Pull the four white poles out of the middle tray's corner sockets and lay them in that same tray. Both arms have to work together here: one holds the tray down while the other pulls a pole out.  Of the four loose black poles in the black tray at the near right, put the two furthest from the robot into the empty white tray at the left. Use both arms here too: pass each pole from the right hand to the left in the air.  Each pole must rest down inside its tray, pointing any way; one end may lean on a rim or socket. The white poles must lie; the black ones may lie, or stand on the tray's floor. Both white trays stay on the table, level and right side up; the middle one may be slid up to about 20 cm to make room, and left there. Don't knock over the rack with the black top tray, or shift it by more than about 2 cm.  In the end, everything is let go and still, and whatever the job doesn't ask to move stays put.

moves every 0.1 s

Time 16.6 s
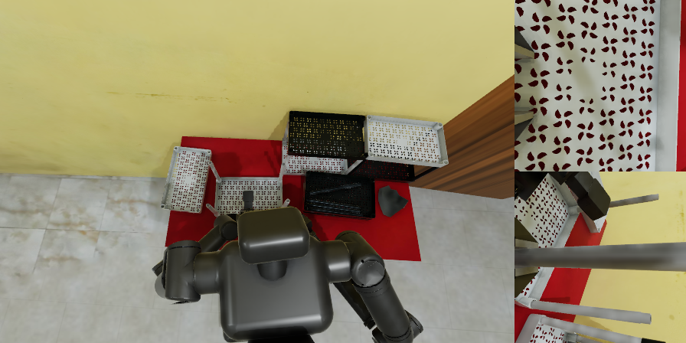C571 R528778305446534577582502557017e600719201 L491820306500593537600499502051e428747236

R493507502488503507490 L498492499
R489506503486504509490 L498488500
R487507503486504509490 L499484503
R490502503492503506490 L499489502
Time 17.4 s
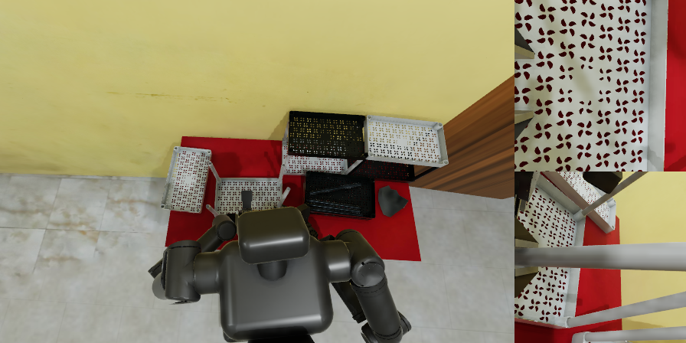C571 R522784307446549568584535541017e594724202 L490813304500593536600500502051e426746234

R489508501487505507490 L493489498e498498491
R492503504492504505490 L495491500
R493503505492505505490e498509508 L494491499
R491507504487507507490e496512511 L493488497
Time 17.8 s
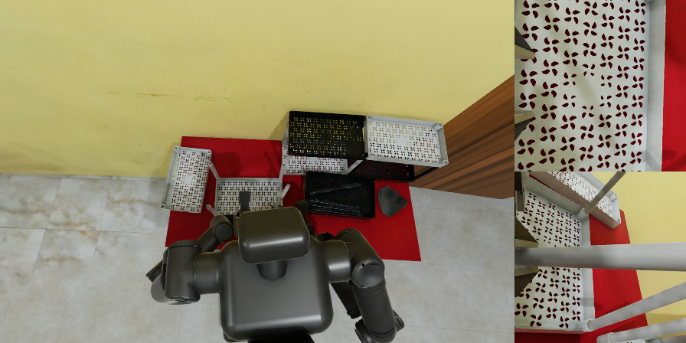C571 R519787307446556563583548528017e591727203 L488809303500593536600499502051e424745232

R491504503491503505490 L494491499
R492504504491504505490 L495491499502500500500
R491507504487507506490 L493489498
R493504504492505504490e500509510 L495491499
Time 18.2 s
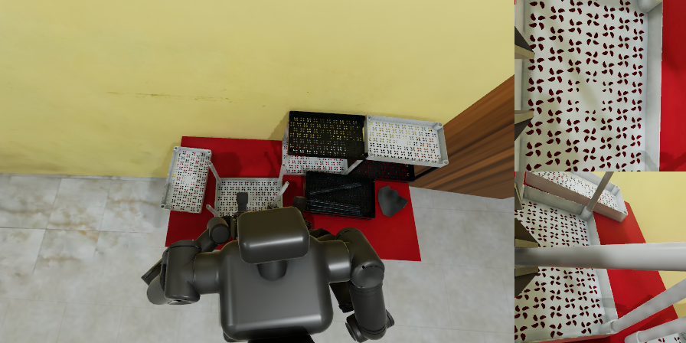C571 R515790308447562558581557513017e586731206 L486806301500593537600500501051e422743230

R493505504492506504490e504509513 L494491500504499500500e498496488
R489509502487507506490 L493488498506500500500e495494483
R490505502491505505490 L495491497504500500500
R493505505492506504490e497508510 L494491498505500500500
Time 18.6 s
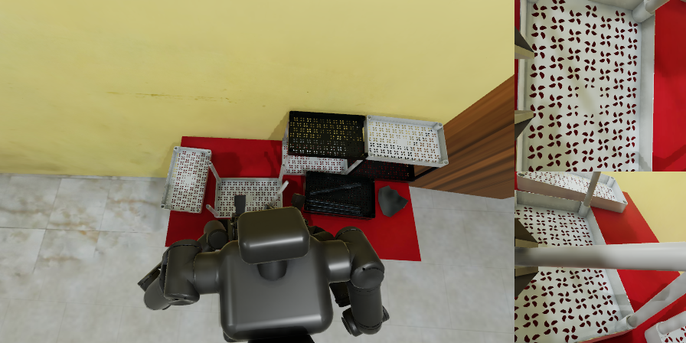C571 R513793308448566553578563498017e584735209 L483803300500590543600500501051e420741225

R491509503487508505490e496511513 L493488498507499500500
R491505503492504503490 L495492497505500500500
R490504503492505503490 L497492496504500500500
R488507501487509505490e490509510 L494488497507500500500
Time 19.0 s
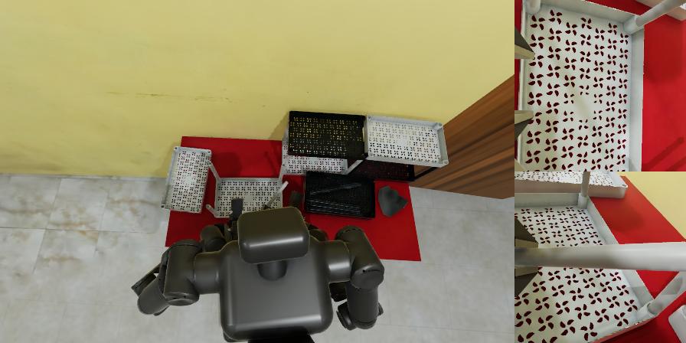C571 R510796309449572547573565480017e581738213 L481800299499586550600500502051e416738221

R492505503491507504490e502507512 L497491497505500499500
R491506502491505503490 L496492496504500500500
R488507502487508504490 L494488497507500500500
R490503504492507503490 L496492497504500500500
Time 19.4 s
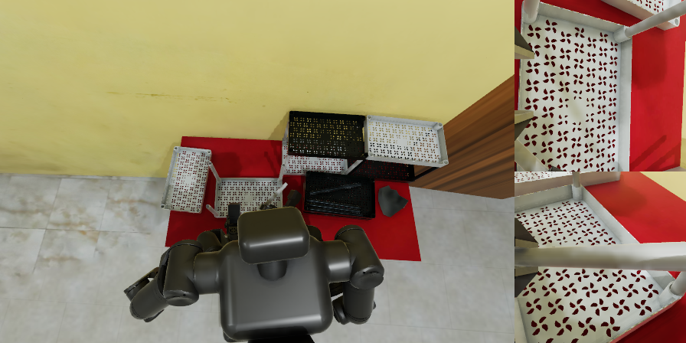C571 R506798309450577541568564463017e577741216 L478797298499582557600500502051e412734218

R490503504492507503490e500506511 L497492496504500500495
R488505503487510503490e498508515 L494488497507500500495
R489503501492505502490 L496492496504501499500
R487502503492506503490 L496492496504500500500
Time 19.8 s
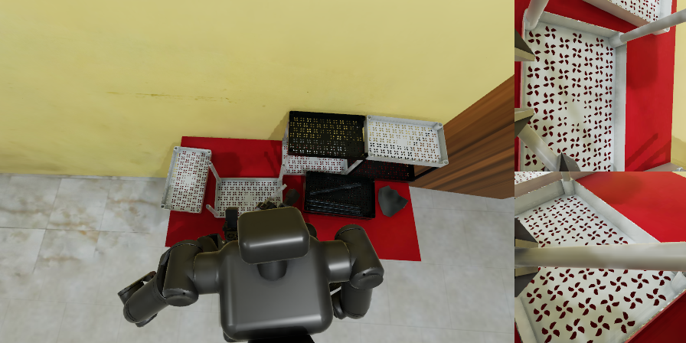C571 R504800310452580536562560449017e576743219 L477794296499579561600500501046e409730216

R486505502488510503490 L494488497507500500500e494489489
R489501504492508502490e498506512 L497492496504500499500
R489502503491508502490e502507515 L495492496504499500500
R487505502488509501490 L493488498507500500500
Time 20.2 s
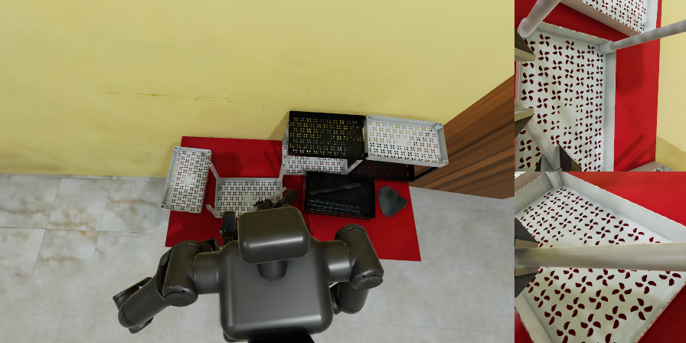C571 R500802311456585528552550431017e571745223 L474790295499573568600500502046e407726212

R486501501492507502490 L496492497504500500500
R487501502492508502490e493505511 L495493497504500500500
R487505502488511501490e497508520 L493490499507500500500
R488502502493506501490 L495494497505500500500
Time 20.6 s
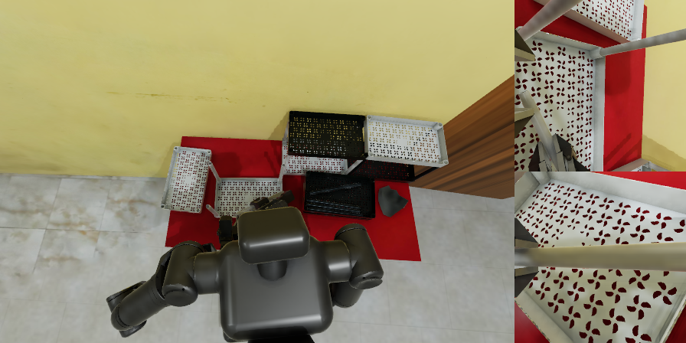C571 R496803311458588522541541418017e567747228 L472787294499568574600500501046e403722211

R487502502493506501490 L493498498504500500500
R486505501488511501490e494507524 L490498500506500500500
R487501503492507501490e501507523 L492499500504500500500
R488502503493506500490 L491500501505500500500
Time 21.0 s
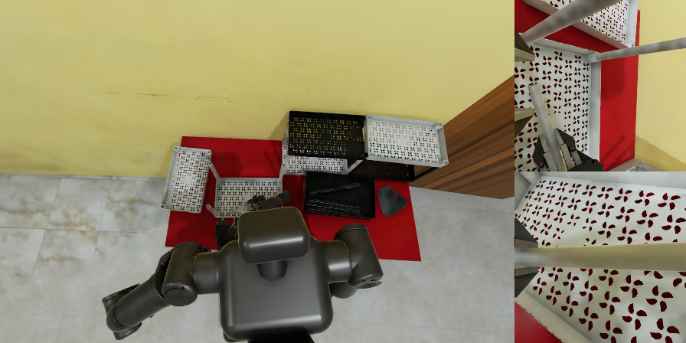C571 R492805312460590516530529409017e565749236 L469787294500563578600499501046e401719210

R487505502489511499490 L487499503507500500500
R487501501493507500490e498505525 L489502501504500501500
R488501503494507500490e498504527 L489501502505499501500
R490506503490510498490 L488499503507499500500
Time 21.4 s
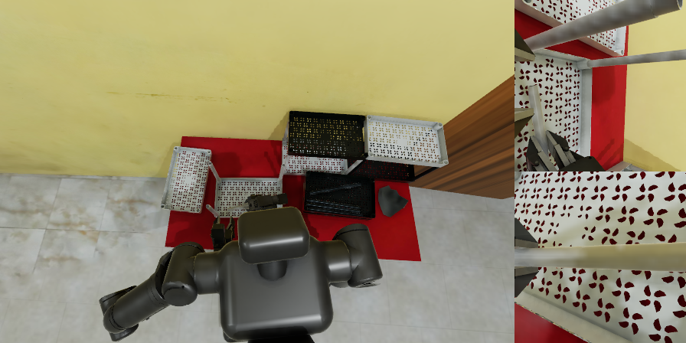C571 R489807312463592509517516403017e563751244 L465787294499556583600499501046e400717210

R489503503493507499490 L490501501504500500500
R491503503495506499490 L491501502504500501500
R494507500493508499490e498501526 L490499503506500501500
R493506502493507499490e498500529 L489501503505500500500
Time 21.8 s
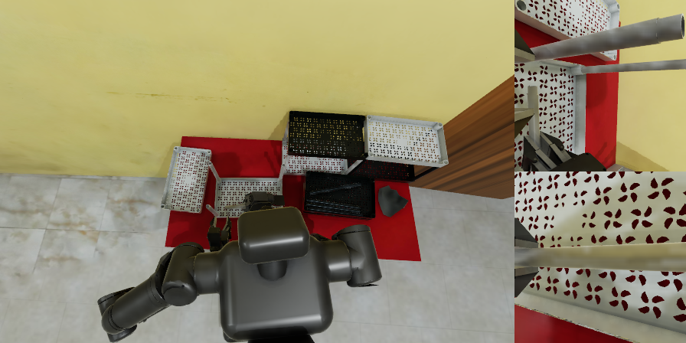C571 R486810312464593502506504400017e561751253 L461788294500550586600499501046e400716209

R497504504497503498490 L493500502
R498504503499502499490 L493499502503499501500
R498506500498502500490 L493499503505499500500e503500495
R497507500498502500490e503499515 L492500503504500500500
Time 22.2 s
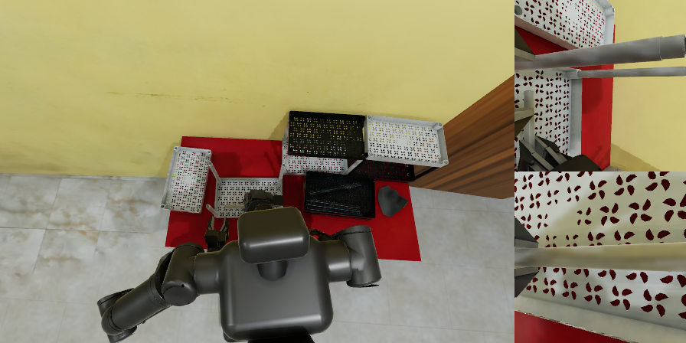C571 R485812312465594500502501400017e560751257 L459788294500546589600499501046e400716208

R498507501498503499490e504499519 L492500502503500500500
R499505503 L493499503504499500500
R498503501 L495499502
R498503500 L496499502502500500500
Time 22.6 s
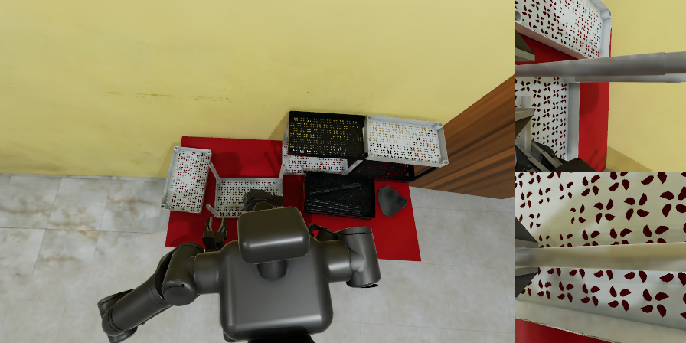C571 R485814313467594500500500400017e561750262 L457788295499543590600499501046e400716208

R497504500e505499512 L495498503503500500500
R497504500e506498515 L494499503503500501500
R501504503 L494499503503500501500
R499504501 L495499503503499500500
